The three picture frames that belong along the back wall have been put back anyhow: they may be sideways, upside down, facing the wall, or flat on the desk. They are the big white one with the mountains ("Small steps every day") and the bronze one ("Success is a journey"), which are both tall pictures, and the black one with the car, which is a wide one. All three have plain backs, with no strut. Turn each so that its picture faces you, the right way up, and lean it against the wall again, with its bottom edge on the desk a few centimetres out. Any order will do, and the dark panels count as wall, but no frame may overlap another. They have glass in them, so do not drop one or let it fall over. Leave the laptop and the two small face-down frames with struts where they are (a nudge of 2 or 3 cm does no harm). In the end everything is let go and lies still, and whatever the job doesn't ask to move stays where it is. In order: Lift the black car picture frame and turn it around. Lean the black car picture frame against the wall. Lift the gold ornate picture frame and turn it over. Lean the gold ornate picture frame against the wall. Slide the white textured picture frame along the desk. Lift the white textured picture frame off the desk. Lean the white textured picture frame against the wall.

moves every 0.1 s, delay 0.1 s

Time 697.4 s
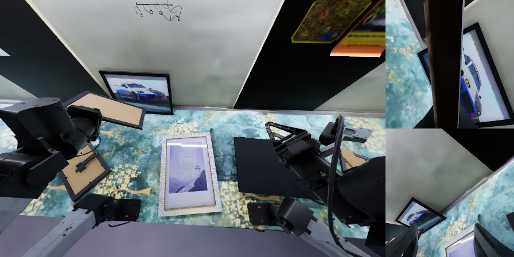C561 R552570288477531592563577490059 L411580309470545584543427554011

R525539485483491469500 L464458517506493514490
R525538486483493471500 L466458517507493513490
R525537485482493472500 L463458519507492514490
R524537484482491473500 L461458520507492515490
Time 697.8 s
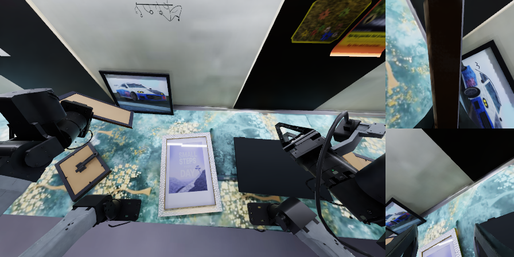C561 R560571288483538591576564488059 L401581310459548577546438564011

R524536484482492475500 L458457522508491516490
R524536484481492476500 L454455523510491517490
R520535484480490477500 L453452526511491518490
R520534484480490478500 L452450527512491519490
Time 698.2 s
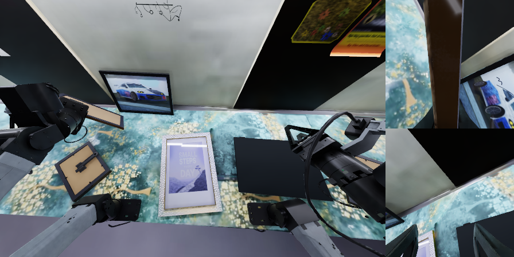C561 R569572287491543590587548485059 L389584313448552568548452573011

R521536485479491479500 L450448529512491520490
R519536485479490481500 L449447529512492521490
R518535486480490483500 L449447529513492521490
R514533486481490486500 L448446529513492522490
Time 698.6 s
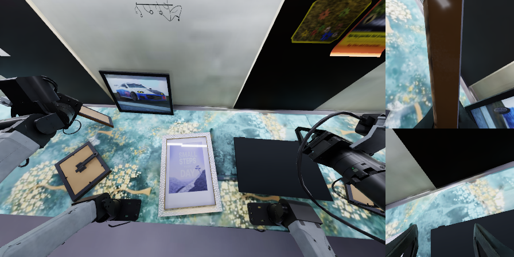C561 R579574287502550587594529482059 L376585317437549560548464580011

R510531486482490489500 L448447529513492523490
R506529486483490492500 L449445529513492523490
R501527486485492496500 L448445528513491523490
R495527487486493500500 L447446528512491524490
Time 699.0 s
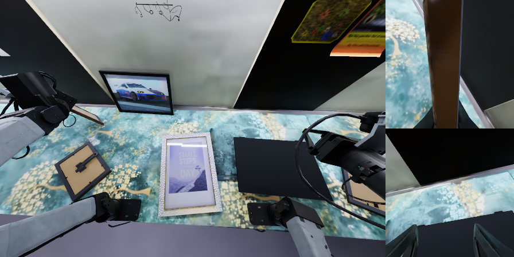C561 R586575287507553585597514483059 L364586323428543554548475584011

R491526487486494502500 L448448526511491523490
R491526487486496504500 L447449525511491524490
R492526486486497504500 L447451524510491524490
R493525486487498504500 L449452523510491524490
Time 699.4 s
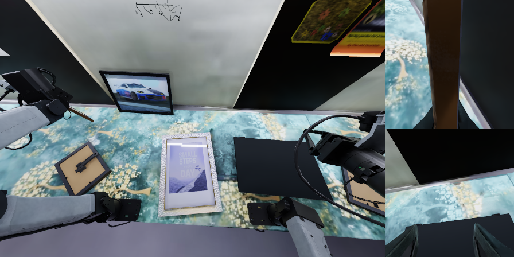C561 R586576287506553585598511486059 L350586330420535548546486588011

R493524487487498504500 L449454523509491524490
R494523487488498504500 L449456522509491525490
R494522487488498504500 L451457520509491524490
R494521488488498504500 L452460519509491525490
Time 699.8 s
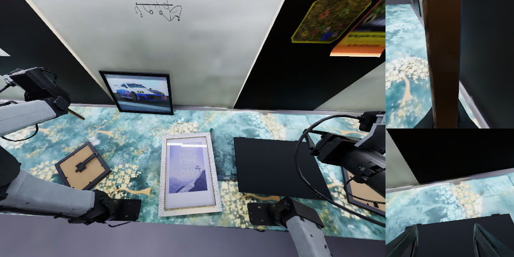C561 R586576287506553585598511486059 L337588336413526541542498591011

R494521488489498504500 L456462517508491524490
R494521488489498504500 L460460515509492523490
R494522488488498504500 L469459510510493520490
R495522488489499504500 L474460507510494518490
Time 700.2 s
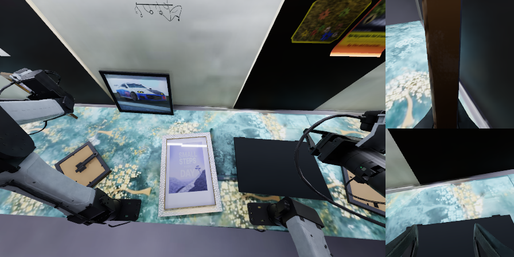C561 R586575288505552585598511487059 L325591342407515535536510593011

R495521489489499504500 L477460505511494517490
R495521489489499504500 L478460505511495516490
R495521489489499503500 L480460504512495515490
R496521489489499503500 L482459503513496514490
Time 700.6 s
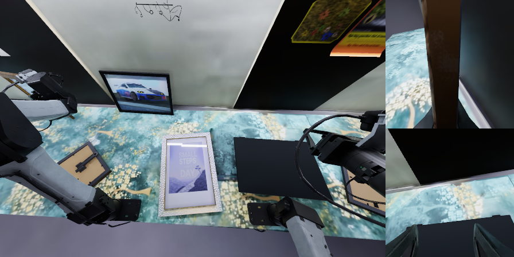C561 R586575288505552585598511487059 L322593344406510532533515593011

R496521489489499503500 L485459502513496513490
R497520489490500503500 L486459502513497513490
R496519489490499503500 L486460502513497513490
R496519490490499503500 L485461503513497513490
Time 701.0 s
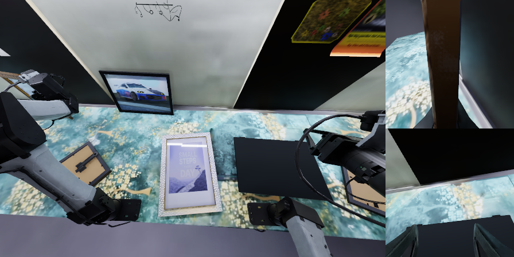C561 R586575288506552585599511487059 L320594345405508530531518593011

R496519489490499503500 L486460502514497513490
R496519489490499503500 L488459500514497512490
R496519489490499503500 L490458499514498511490
R496519489490499503500 L491458499514498510490
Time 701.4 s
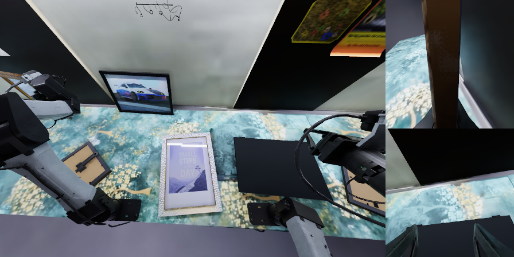C561 R586575288506552585599511487059 L318595346404506528529520594011

R496519489490499503500 L491457499514499510490
R495519489490499504500 L491458499515499510490
R495519490490499504500 L491458500514499510490
R495517491491499504500 L492458500514499510490
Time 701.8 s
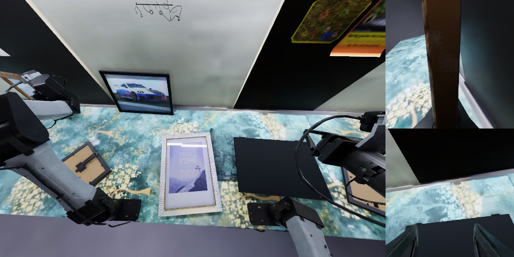C561 R586576287505554584599511487059 L318595346404506528528520594011

R496515492492500503500 L492458500515499510490
R496514493493500503500 L492458500515499510490
R497514493493500503500 L492458500515499510490
R498514493493500503500 L492458500515499510490
R497514493493500503500 L492458500515499510490
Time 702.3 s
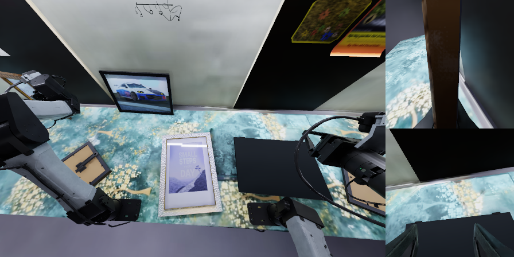C561 R586576287505554584599511487059 L318594346404505528528520594011

R497514493493500503500 L493461499514499509490
R496514493493500503500 L496469499511500508490
R497514493493500503500 L499479499508500506490
R497514493493500503500 L501485500506501504490
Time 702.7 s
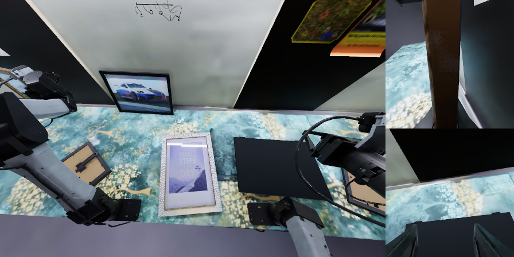C561 R586576287505554584599511487059 L315588346404499527526515595011

R497514493493500503500 L501486501506501504490
R496514493493500503500 L501487501506501504490
R496514493493500503500 L501487501506501504490
R497514493493500503500 L501487501506501504490
R498514493493500503500 L501487501506501504490
R497514493493500503500 L501487501506501504490
R496514493493500503500 L501488500505501503490
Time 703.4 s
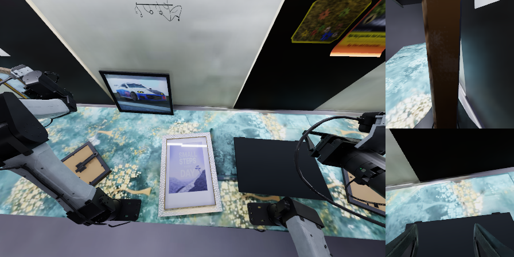C561 R586576287505554584599511487059 L315587346404497526526514596011

R496514493493500503500 L501491501504501503490
R497514493493500503500 L501494501
R497514493493501503500 L501496500
R497514493493500503500 L501498501
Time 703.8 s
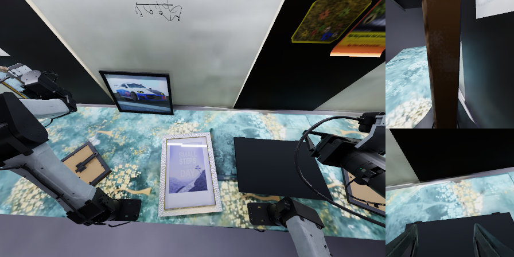C561 R586576287505554584599511487059 L315584345404494526526511596011

R497514493493500503500
R497514493493500503500
R496514493493500503500
R496514493493500503500 L501502504
R497514493493500503500 L502504508499500499490
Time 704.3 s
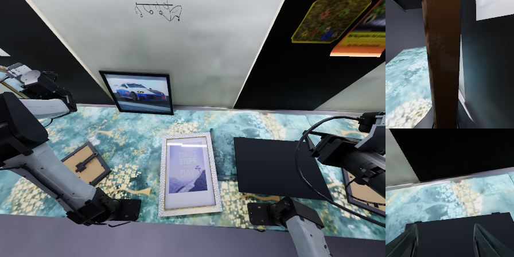C561 R586576287505554584599511487059 L315584345404493526525511596011

R497514493493501503500 L502508513
R497514493493500503500 L503511515497500499490
R497514493493500503500 L503515515496501499490
R497514493493500503500 L506519516495501498490
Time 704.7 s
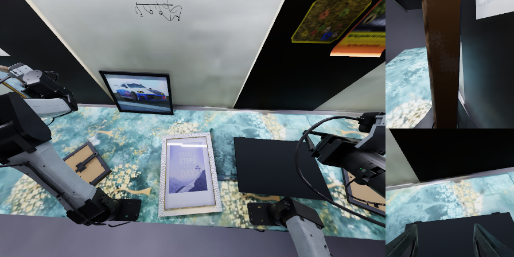C561 R586576287505554584599511487059 L314586347403493525524510597011

R496514493493500503500 L507519515496501498490
R496514493493500503500 L507518514496501498490
R496514493493500503500 L506518512496501499490
R497514493493500503500 L505517510497501499490
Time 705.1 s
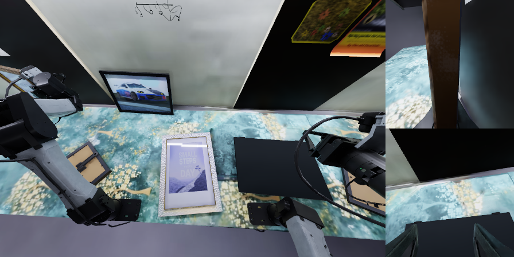C561 R586576287505554584599511487059 L315591351404495526525513596011

R497514493493500503500 L504517508497501499490
R497514493493500503500 L505515507
R496514493493500503500 L505509506
R496514493493500503500 L505505506
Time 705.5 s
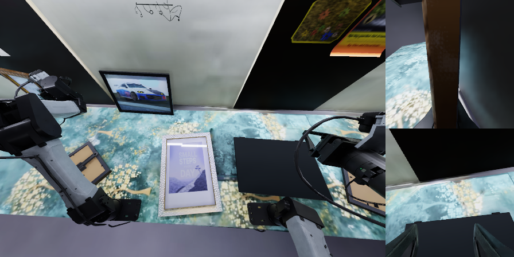C561 R586576286505555584599511487059 L315597352404497526525516595011

R497513494493500503500 L505507506
R498512494494500503500 L505510505499501499490
R498511495494500503500 L505510505
R497510495495500502500 L505513504
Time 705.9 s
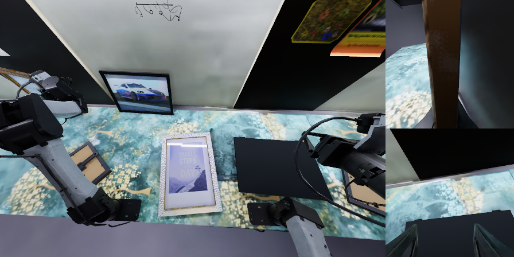C561 R586577286505556583599511487059 L315597353404495526525515596011

R497510495495500502500 L505516505
R498510495495500502500 L505516505498501498490
R499510495495501502500 L505516505497501498490
R498510495495501502500 L505516505497501498490
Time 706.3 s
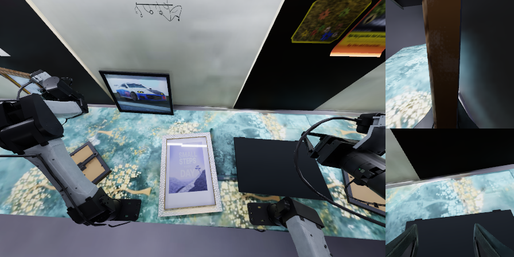C561 R585577286504556583599511487059 L315597353403494525524514596011

R498510495495500502500 L505516504497501498490
R499510495495501502500 L504517504497502497490
R498510495495501502500 L504517504496502497490
R498510495495500502500 L504517504496502497490
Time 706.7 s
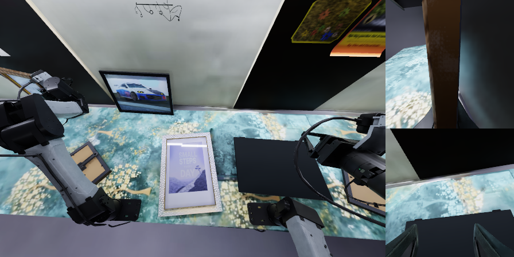C561 R586577286505556583599511487059 L315597353403493525524514596011

R499510495495501502500 L504517504496502497490
R498510495495501502500 L504517504496502497490
R497510495495500502500 L504517504496502497490
R498510495495501502500 L504517504496502497490
R498510495495500502500 L504516504496502497490
R498509495495500502500 L504516504496502497490
R498510495495500502500 L504516504497502497514
R498510495495500502500 L504516504496502497510
R497509495495500502500 L504516504496501497508
R497509495495500502500 L503516502496501497500
R497509495495500502500 L501517501495500497500
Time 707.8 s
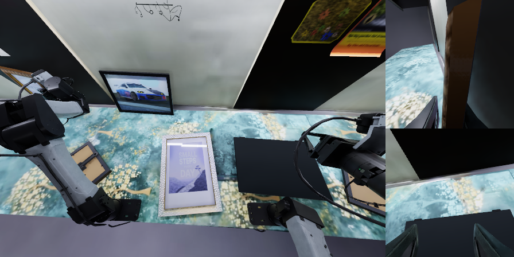C561 R586577286505556583599511487059 L316596354404493526525513596021

R498509495495500502500 L500517501495500497500
R498509495495500502500 L503518502494502496500
R498509495495500502500 L506518504494505495500
R498509496495500502500 L510517507493508494506
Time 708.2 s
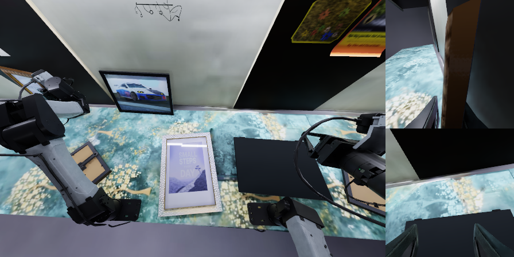C561 R586577286505556583599511487059 L316596354404492526525513596021

R497509496495500502500 L514517509493510493506
R498508496496500502500 L516513510493512493506
R499507496497500502500 L517506510493513494500
R499507497497500502500 L517500509494512494500
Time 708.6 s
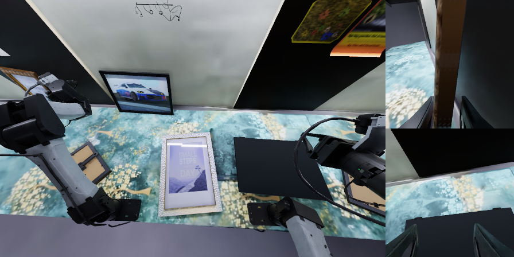C561 R585578286504557582598512487059 L319601356406497534534515593028

R498506497497500502500 L515498508495511495500
R498507497497500502500 L513498502495507495511
R498507497497500501500 L511501497495504496511
R498506497497500501500 L514502490495502496515
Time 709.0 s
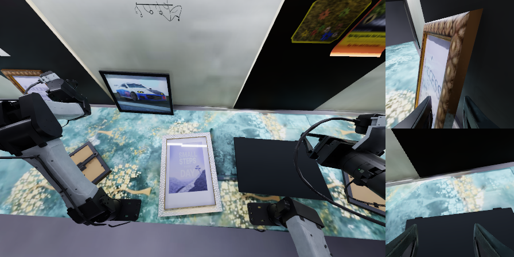C561 R585578286504557582598512487059 L322600358410499543542515589036

R498507497497500502500 L517501486495502497510
R499506497497501502500 L521497485496501497508
R499507497497501501500 L521492487
R499506497497501501500 L519490488
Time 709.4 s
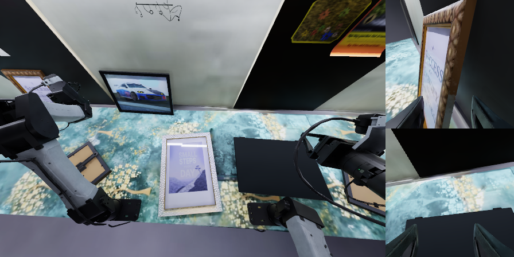C561 R585578286504557582598512487059 L327602355411503545544517588050

R499507497497501501500 L516491488
R499507497497501501500 L510494489
R499506497497500502500 L507495489
R499506497497501502500 L507495488
